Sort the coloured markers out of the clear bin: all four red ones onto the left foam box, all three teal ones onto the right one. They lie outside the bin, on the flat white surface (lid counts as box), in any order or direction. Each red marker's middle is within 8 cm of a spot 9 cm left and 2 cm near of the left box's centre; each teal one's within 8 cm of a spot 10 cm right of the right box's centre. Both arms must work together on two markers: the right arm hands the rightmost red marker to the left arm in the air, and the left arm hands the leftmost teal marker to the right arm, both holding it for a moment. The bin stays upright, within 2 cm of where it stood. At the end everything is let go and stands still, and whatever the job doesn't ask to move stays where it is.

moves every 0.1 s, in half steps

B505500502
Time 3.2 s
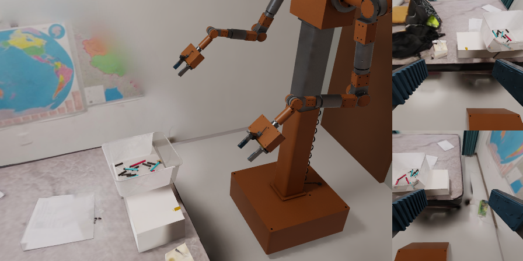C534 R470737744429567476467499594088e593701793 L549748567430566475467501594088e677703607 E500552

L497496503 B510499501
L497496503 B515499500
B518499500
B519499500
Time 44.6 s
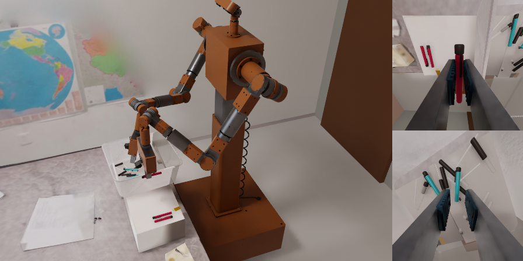C534 R417807624477597492507510599021e480749692 L445786568499600501465499594009e512751555 E500552

R501542496519510507500 L546604408
R501522498509506503500e484490496 L539602427
R501506498e483498505 L528596446
R495500502 L517576470e537522498
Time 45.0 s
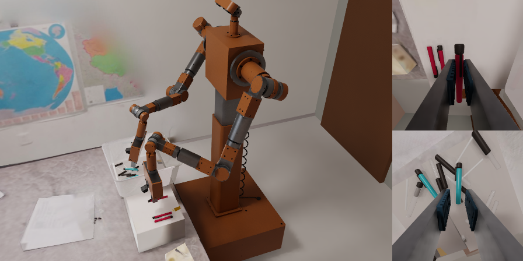C534 R418810623474597499510504599021e478746690 L452807553500600500465500594009e525757547 E500552

L510558489e522518510
L505534498
L503512499
hold
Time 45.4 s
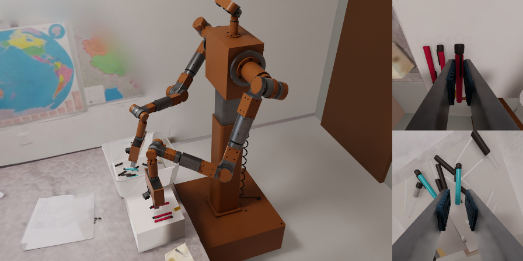C534 R417810623474597499510504599021e478746690 L453813552500600500465500594009e528759547 E500552

hold
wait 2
R503506499 L500506500
R503510499 L500512500
R502520501 L502522501
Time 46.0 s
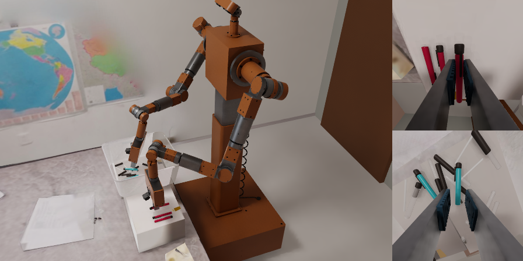C534 R417811623474597499510504599021e478746690 L453815552500600500465500594009e528759548 E500552

R503530499 L502530501498498499492
R502530501 L502530501
R498528499 L502526501
R498522499 L502516501500500500514
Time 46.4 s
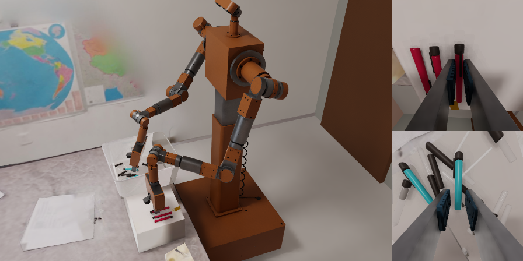C534 R418818622474597499510504599021e477746690 L453821552500600499464501593011e529760548 E500552

R497514501e487502508 L502506501500500500513
R497506501500502500480e487502508 L500496500500500500507
R495500502499500502480 L500490500
R500500500500500500489 L501474498
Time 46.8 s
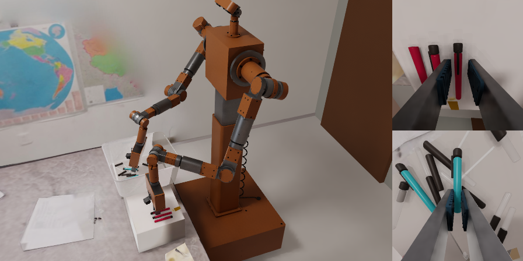C534 R417819622474597499511504599009e476746691 L453820552500600499464501593021e529760548 E500552

R499502502500500500493 L501458496
R498500499500500500493 L499442496
R503500499500500500493 L499434496
R503484499 L498438495
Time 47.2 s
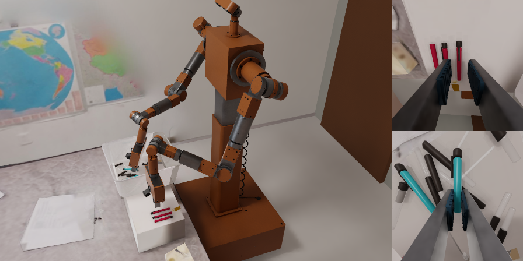C534 R417818623474597499511504599009e476746691 L454807552501600499465501594021e527758547 E500552

R502470501 L498442495
R504458501 L499458496
R504450499 L499474497
R503460499e488498504 L498490499
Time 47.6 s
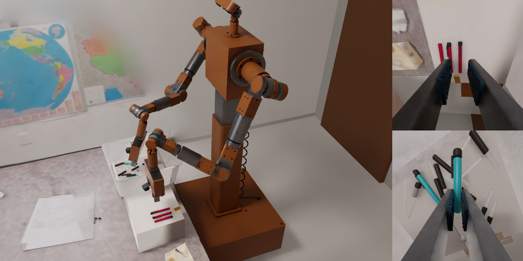C534 R419810623475597499511504599009e476746691 L453799551500600499465501594021e524756546 E500552

R503472499e485500505
R497486501
hold
hold
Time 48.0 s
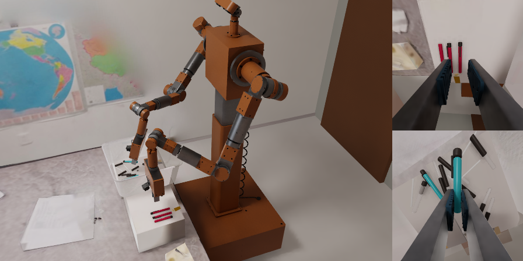C534 R419807622474597498511504599009e475746692 L453799551500600499465501594021e524756546 E500552

hold
R499490502 L499488502
R500478506 L497478503
R495456526 L482460519
R491438543 L472444537
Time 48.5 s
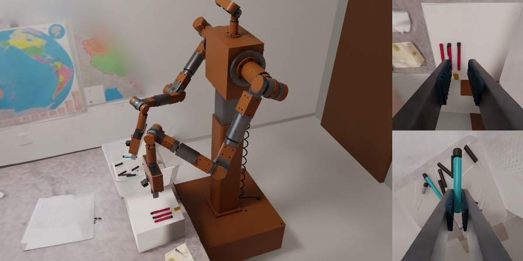C534 R418799626474597499510504599009e474747694 L452793553501600499464502593021e520754548 E500552

R484428569 L456438558
R482424591 L443442575
R476440606 L431460590
R475454616 L423476600
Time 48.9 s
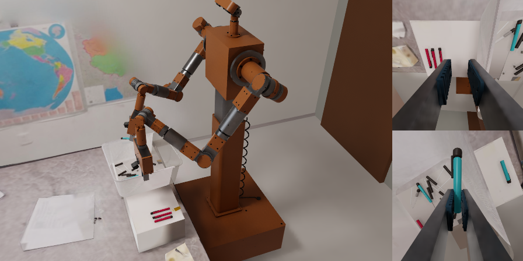C534 R414784647474596499510504599009e470753705 L439783570501600499464501593021e506747558 E500552

R475490623502492501493 L421492607499500502500
R475522623501482503493 L419502611498500506500
R477554615501474503493 L427526603495496515500
R479578605504466501493 L431548596492492523500
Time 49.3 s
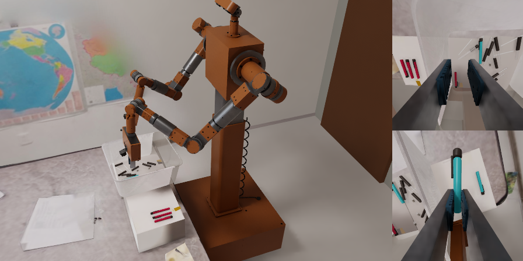C534 R410791671473596495492503600009e469763726 L421786592491599495461501592021e497742574 E500552

R487590583506464502493 L445570582487490529500
R492592563505464504493 L454580568484490533500
R497584539504472501493 L474582548485490529500
R500574519503480499493 L487578529489490526500e549548535
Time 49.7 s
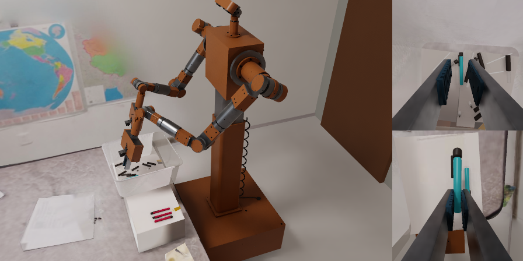C534 R407809683473596490469501595009e473769744 L411802605468593483453501588021e502749584 E500552

R502546507503488499493 L496558516494494517500e538536524
R503524503 L505540504495498507500
R501512503 L502518501
L502504501
